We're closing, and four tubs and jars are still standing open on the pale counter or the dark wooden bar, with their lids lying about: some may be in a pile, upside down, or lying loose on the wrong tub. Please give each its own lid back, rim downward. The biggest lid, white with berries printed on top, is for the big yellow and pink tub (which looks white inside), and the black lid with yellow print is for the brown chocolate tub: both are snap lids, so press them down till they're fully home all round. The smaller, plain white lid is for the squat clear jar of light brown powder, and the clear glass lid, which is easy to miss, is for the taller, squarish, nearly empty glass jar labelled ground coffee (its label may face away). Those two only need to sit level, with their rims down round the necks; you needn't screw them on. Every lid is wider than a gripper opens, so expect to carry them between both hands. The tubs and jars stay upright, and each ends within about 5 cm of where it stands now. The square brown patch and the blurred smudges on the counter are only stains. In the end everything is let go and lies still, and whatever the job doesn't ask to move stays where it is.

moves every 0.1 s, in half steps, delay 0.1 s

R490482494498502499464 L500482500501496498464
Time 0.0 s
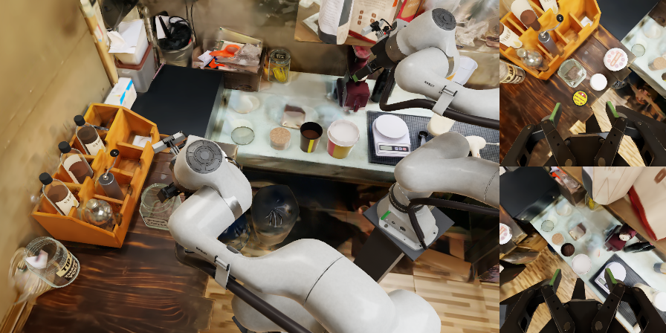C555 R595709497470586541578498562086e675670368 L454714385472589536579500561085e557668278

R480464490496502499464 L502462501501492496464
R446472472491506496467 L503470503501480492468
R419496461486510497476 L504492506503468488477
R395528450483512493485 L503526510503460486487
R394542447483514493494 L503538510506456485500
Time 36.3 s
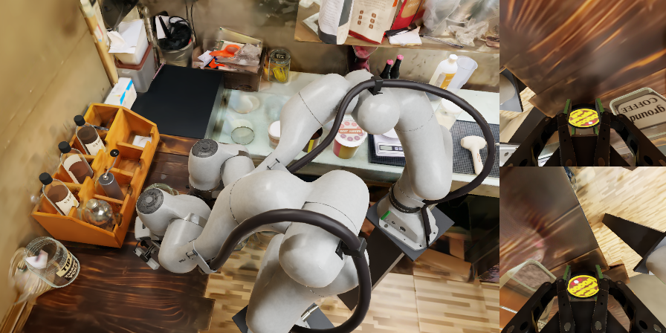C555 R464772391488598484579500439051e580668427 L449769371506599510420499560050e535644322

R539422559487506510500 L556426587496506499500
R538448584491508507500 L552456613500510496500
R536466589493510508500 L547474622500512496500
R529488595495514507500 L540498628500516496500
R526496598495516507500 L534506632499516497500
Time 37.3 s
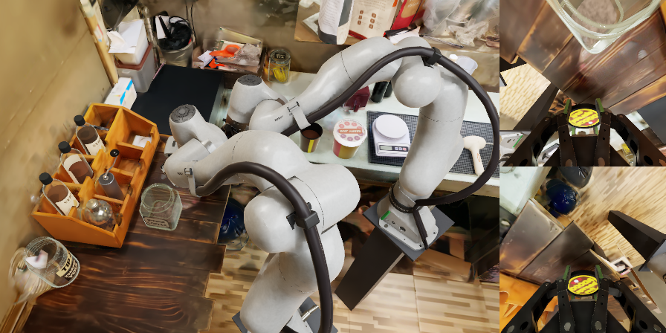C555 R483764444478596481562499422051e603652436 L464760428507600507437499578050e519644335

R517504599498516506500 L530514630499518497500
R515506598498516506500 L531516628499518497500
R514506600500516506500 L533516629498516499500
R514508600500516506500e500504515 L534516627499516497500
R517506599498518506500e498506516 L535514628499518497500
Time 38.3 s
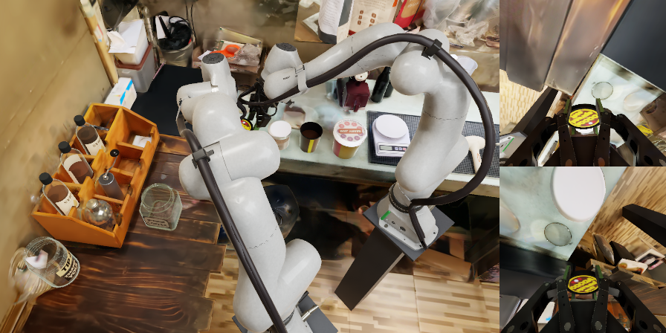C555 R509770493469594488531498405051e612651441 L485766486508600503468499595050e490663369

R608498508503526508500 L630508536499526497500
R609500502502526507500 L632512531499526497500
R610500505502526507500 L634512531499526497500
R609498507502524507500 L634512531499524497500
R607498506502524507500 L633512529499524497500e543528543
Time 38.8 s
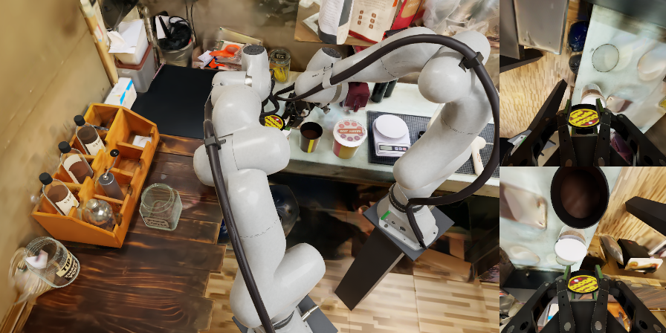C555 R541772496464593497508499400051e625644427 L516768494509600502491499600050e497668378

R605502507502524507500 L633516527498524499500e549532545
R607506508503522508500 L635518528498522499500
R594516507503516508500 L623528521497518497500
R583520507502512505500 L610534516497512497500
R555518507502508505500 L584534510499506497500
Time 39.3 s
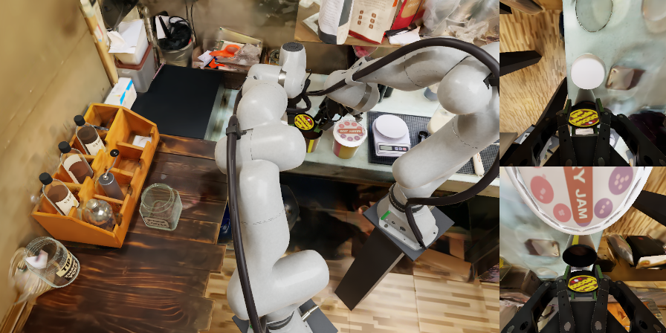C555 R569777497460592504490500401051e633642417 L545772500508600499509500600050e507675387

R538514507502504505500 L566528507499504497500
R509502504 L538516502
R493494502 L522510500
R485492500 L512506498
R487492501 L513506499
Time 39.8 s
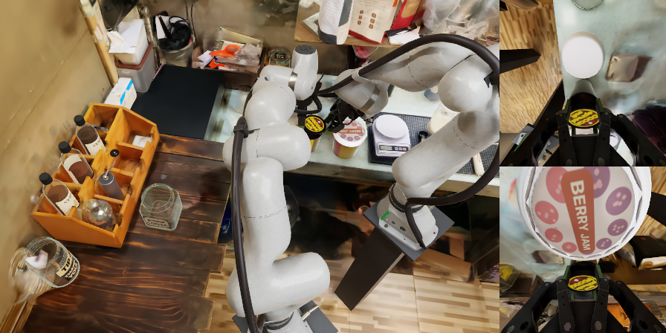C555 R576779498459591505488500401051e634642419 L551775501508600499511500599050e510679391

R487494501 L515506500
R487494499 L515506500
R487494499 L516506498
R487494499 L516506498
R493510497501500498500 L519520497
R495526496500500496500 L524534494
R494534498 L523542496
R489528500 L518538498
R484510502 L513520501
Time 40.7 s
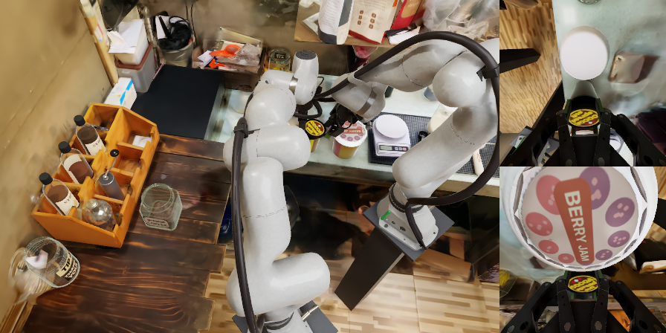C555 R577786497462592505488500401051e632643422 L552781500508600498511501599050e510681392

R484500502 L511512500
R480494503 L508506501
R475494503 L504506501
R473494502 L502506501
R476494501 L504506500
